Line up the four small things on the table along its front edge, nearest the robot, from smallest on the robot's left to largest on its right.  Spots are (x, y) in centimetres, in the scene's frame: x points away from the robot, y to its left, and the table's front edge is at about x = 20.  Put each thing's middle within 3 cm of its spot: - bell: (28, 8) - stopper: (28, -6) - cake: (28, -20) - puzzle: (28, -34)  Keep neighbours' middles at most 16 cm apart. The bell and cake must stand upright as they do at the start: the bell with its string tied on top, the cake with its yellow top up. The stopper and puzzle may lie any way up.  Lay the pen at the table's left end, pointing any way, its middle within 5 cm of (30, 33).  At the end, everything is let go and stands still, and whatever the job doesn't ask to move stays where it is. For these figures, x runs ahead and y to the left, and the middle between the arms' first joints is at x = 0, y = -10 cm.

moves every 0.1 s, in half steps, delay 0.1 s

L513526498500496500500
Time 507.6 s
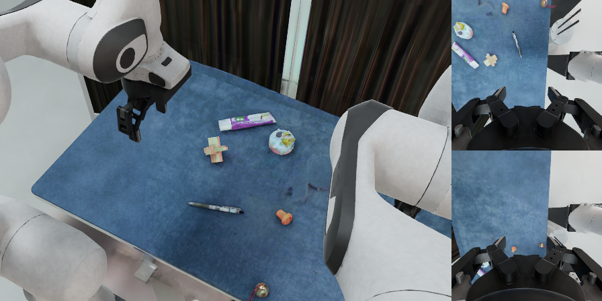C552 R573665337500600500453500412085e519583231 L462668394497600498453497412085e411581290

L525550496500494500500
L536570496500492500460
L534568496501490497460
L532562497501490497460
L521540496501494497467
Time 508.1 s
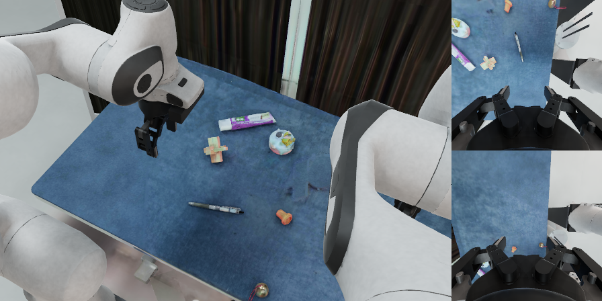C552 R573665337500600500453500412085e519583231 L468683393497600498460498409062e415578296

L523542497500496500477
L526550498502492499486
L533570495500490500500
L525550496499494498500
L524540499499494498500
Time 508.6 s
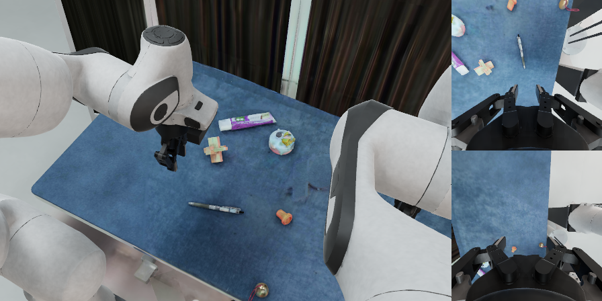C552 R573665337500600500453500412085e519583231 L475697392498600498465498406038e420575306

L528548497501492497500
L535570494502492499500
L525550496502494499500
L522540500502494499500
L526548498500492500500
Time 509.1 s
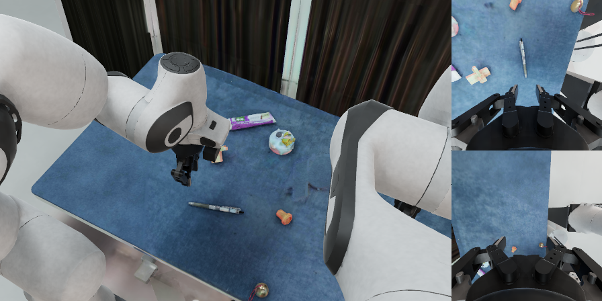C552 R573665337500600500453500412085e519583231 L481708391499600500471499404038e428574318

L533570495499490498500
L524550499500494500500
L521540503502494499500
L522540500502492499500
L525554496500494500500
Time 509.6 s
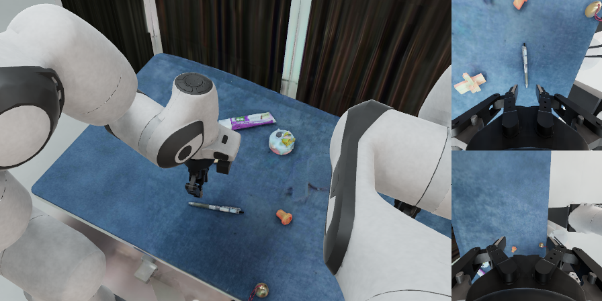C552 R573665337500600500453500412085e519583231 L487720390500600499476499403038e435575328

L518544500500496500500
L513520505
L510518502500496500500
L509520500
L510520502500496500500
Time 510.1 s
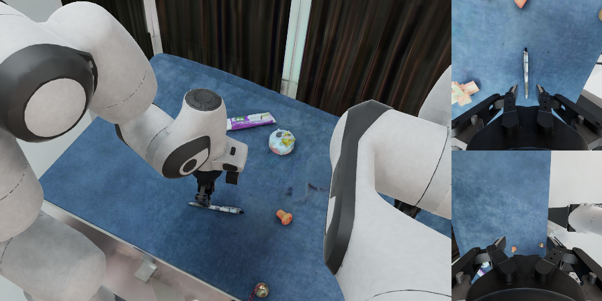C552 R573665337500600500453500412085e519583231 L490729389500600499480499402038e441577339

L509516500
L506514499
L507514501
L508514503502498499500
L505512502
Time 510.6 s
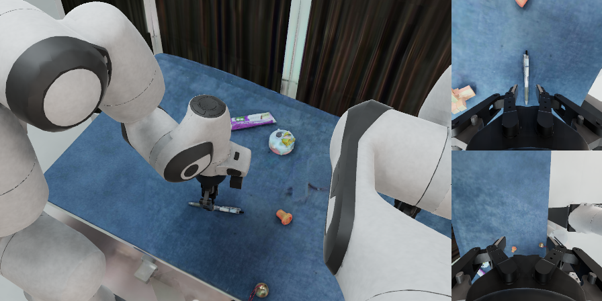C552 R573665337500600500453500412085e519583231 L492733389500600500482500402038e444579343

L504508498
hold
hold
hold
L501516502
L501532502
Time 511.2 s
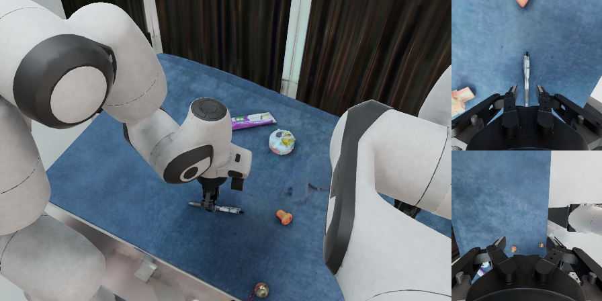C552 R573665337500600500453500412085e519583231 L493734389500600500482500402038e445580346

L502536499
L501526502
L501508502
hold
L500502500498498501462
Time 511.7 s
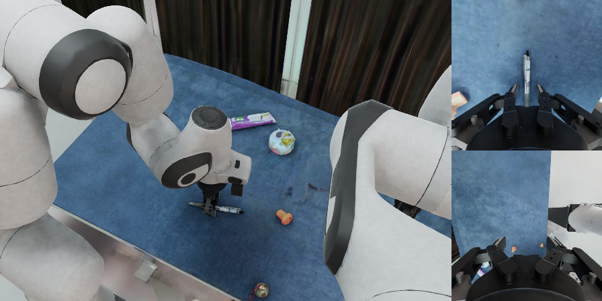C552 R573665337500600500453500412085e519583231 L493740389500600500482500402038e448583350

L500502500498498501462
L500502500500500500466
L502500499499500498476
L500500500500500500486
L499500498500500500490
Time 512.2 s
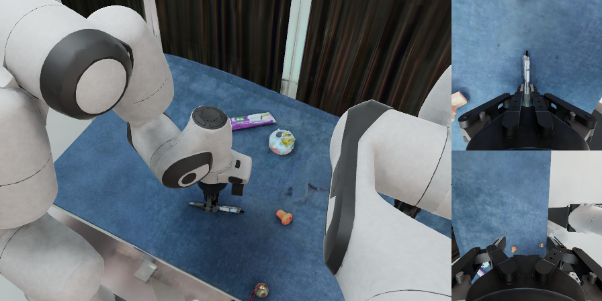C552 R573665337500600500453500412085e519583231 L493740389500600500482500402010e447582349

L499484498500500500490
L498468501500500500490
L492448502
L486440503
L477450503
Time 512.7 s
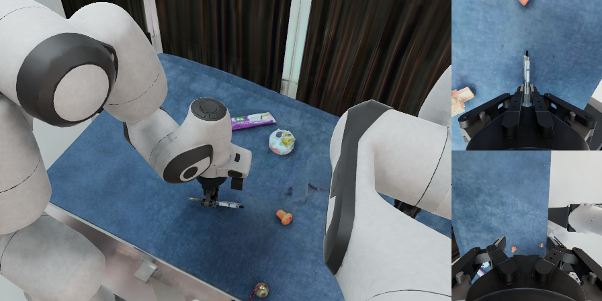C552 R573665337500600500453500412085e519583231 L492733390500600500482500402010e444580345

L471458505
L480480505
L494494501
L504502498
hold
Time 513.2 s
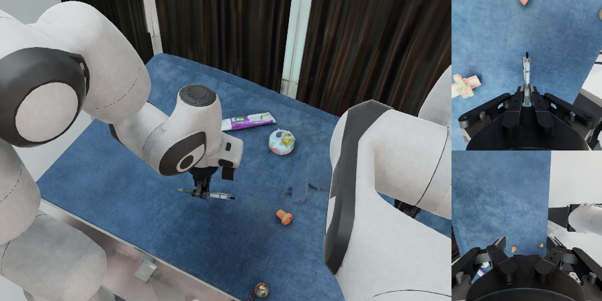C552 R573665337500600500453500412085e519583231 L488726390500600500482500402008e439576336

L504498503500498500495
L501498502500500500490
L500498500500500500490
L500500500500500500490
hold
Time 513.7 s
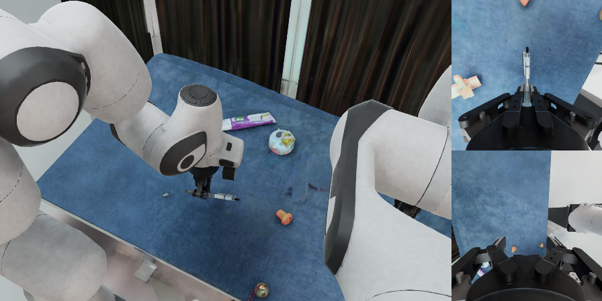C552 R573665337500600500453500412085e519583231 L488726391500600500482500402010e439576336

hold
hold
hold
hold
hold
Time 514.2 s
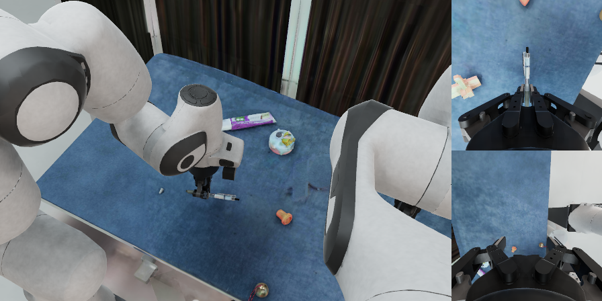C552 R573665337500600500453500412085e519583231 L488726391500600500482500402010e439576336

hold
hold
hold
hold
hold
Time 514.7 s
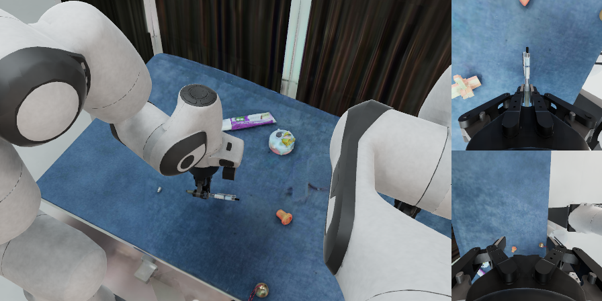C552 R573665337500600500453500412085e519583231 L488726390500600500482500402010e439576336

hold
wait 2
R482522500500496500500 L478500504
R466544499500492500500 L454500512
R453560501502492499469 L436498516
R455558500502492499469 L439498517
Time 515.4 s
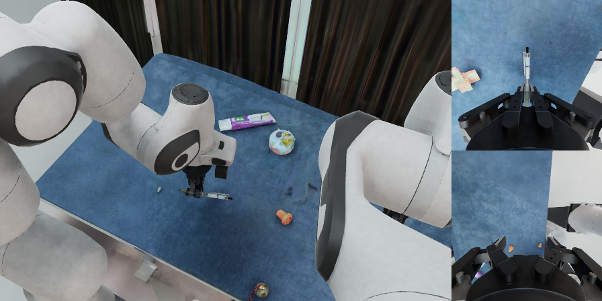C552 R567672337500600499457499410081e520583230 L480726392500600499483499402010e437576335

R457554499500492500473 L445500514
R471534501500496500482 L465500511
R472536503502496499491 L459498512
R466544504503492501500 L450498512
R453562501500490500500 L428498516
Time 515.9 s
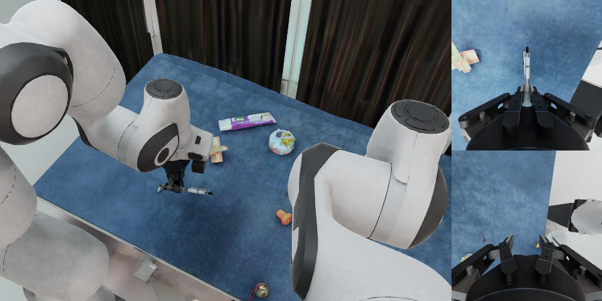C552 R558684336500600499463499407054e521583229 L468726395500600499482499402010e434575334

R470542502 L451500513
R470536504500496500500 L459500512
R463544503501492502500 L451500513
R452562502500490500500 L428500518
R469544504 L449498514
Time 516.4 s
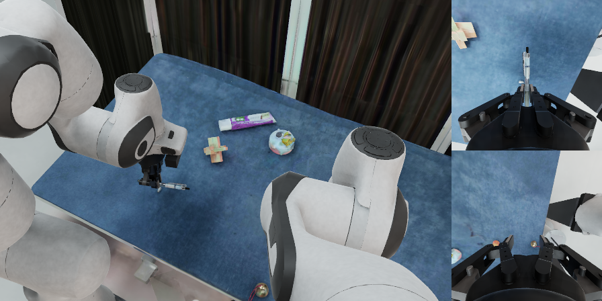C552 R550695336500600499469499405054e523582231 L455726399500600499483499402010e431575333

R470538504502496499500 L458498510
R465544502503492501500 L449500514
R453562499501490502500 L427500519
R468542503 L450500512
R471536505500496500500 L459500512
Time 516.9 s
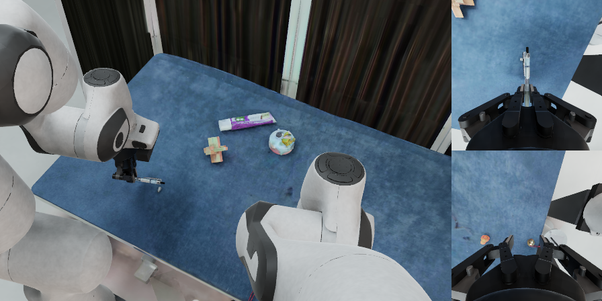C552 R540709336500600499475499403054e527578241 L439726403500600499483499401010e427575333

R463544503502492499500 L451500513
R451562500500490500500 L427502519
R468544503 L451502513
R471536505501496502500 L463508512
R463542503500494500500 L458514514
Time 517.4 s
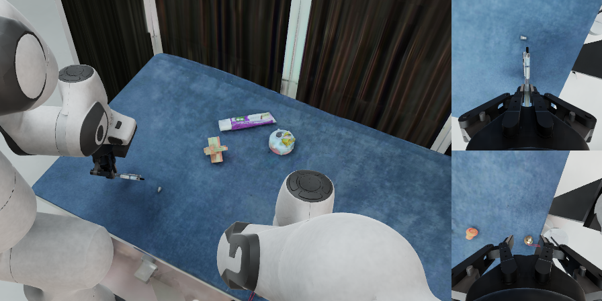C552 R532719336500600499481499402054e529575255 L428727405500600500483500402010e425575335

R452560497500492500500 L441518516
R470542502 L462512512
R479528506503496501500 L479516508
R478524504500494500500 L481524507
R473534500 L475532508
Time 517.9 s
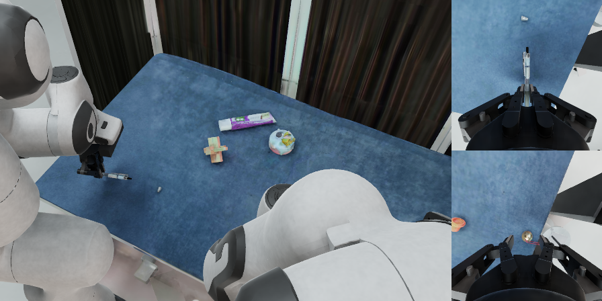C552 R524729335500600499487499401054e530574270 L419730408500600499482500402010e424576341

R484522504 L483518506
R496506506 L496514504
L499516503
L498522501
L497518504
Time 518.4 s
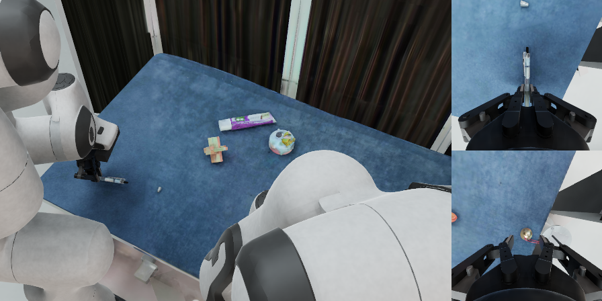C552 R522732336500600499488499401054e530575277 L416736408500600499482499402010e424579349

L497512504
L499514503
L498518501
L499514503
L499504503
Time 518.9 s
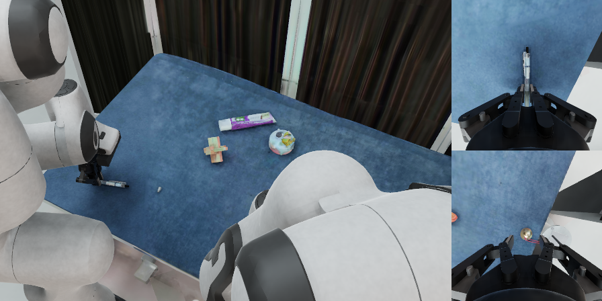C552 R522732336500600499488499401054e530575277 L416740408500600499482499402010e425581354

hold
L498500501500500500525
L498500501500500500525
L498500501500500500523
L500500500500500500514
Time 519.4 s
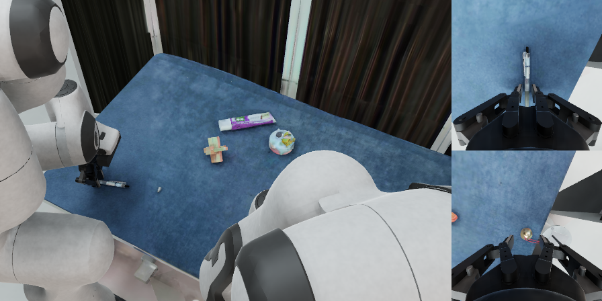C552 R522732336500600499488499401054e530575277 L416740408500600500482500402030e425581354

L500502500500500500505
hold
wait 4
R500514500 L500478500500494500500
R499528498 L500458500500490500500
R498536501 L512448496500478500500
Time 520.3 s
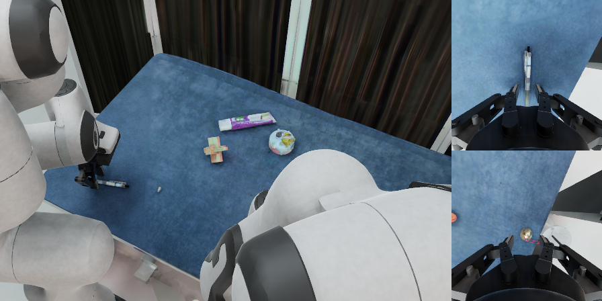C552 R522734335500600499488499401054e531576280 L416736409500600500486500401035e425580351

R499534503 L518456491500466500500
R500522504 L530474489498464501500
R498518501 L538482490498466501500
R496510500 L543490492498466501493
R498504501 L545498491500464500493
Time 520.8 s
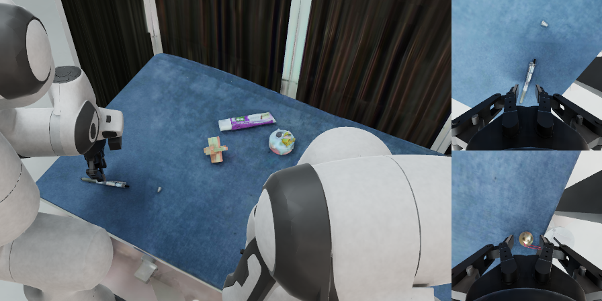C552 R522740335500600499488499401054e536578291 L422729408500600500516500401034e424576341

R501502502503500501460 L544502489500464500500
R500502500503500501460 L545504491500464500500
R497502499500500500460 L545506491500464500500
R497504499498500501460 L546508493500464500500
R499502503500500500467 L545512491500464500500
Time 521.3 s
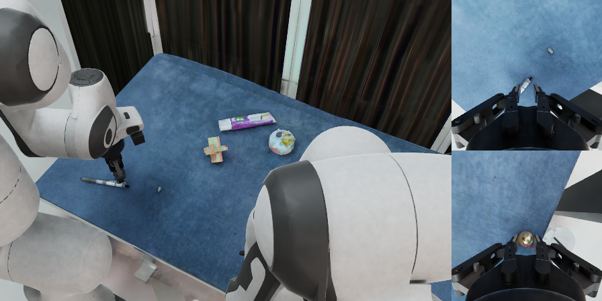C552 R521740336500600499488499401028e535578291 L434731406500600500551499414028e427576341

R500502500500500500472 L545512491500464500500
R499486498500500500472 L543510492500464500500
R499468498500500500472 L543510492500466500500
R496448502 L543510492501466502500
R490444503 L539510494501466502500
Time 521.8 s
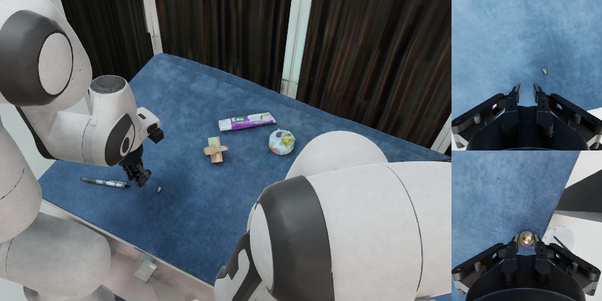C552 R522736336500600500487500401028e534577286 L444733404501600500574499433028e431577343

R486460503e467490429 L525506496500480500500
R488474508 L521504498500482500500
R492482511 L523504497500478500500
R487478513 L529506495500480500500
R490480507 L519504497500488500500
